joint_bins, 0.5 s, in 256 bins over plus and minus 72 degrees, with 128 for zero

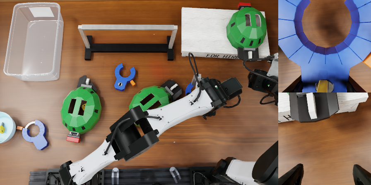R joints -34 87 52 -21 -16 -15, 341 -408 103, 59 -3 -81, -20 -97 -11, 59. L joints -62 139 123 -69 -7 -53, 244 -182 56, 15 -3 -99, -15 -99 0, 43. Camera 30 32 894, 31 -1 -95, -2 -100 0

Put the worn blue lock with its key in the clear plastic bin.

128 128 128 128 128 128 161 149 98 98 129 129 140 0
